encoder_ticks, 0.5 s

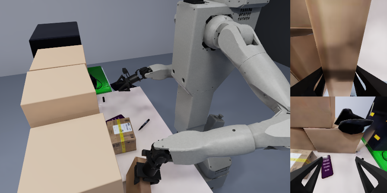R joints 30 -4 -4 126 -4 -26 1, 453 -252 234, 94 0 -35, 0 -100 1, 89. L joints 5 64 -28 -100 -29 7 54, 507 418 138, 33 -9 -94, -91 24 -34, 58. Camera 642 845 900, -27 -78 -56, -94 33 0
2391,2006,2004,3478,2000,1753,2055,89,2104,2777,1724,911,1719,2124,2661,58

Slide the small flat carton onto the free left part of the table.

2392,2006,2005,3483,2000,1749,2054,89,1960,2817,1775,815,1735,2230,2469,16
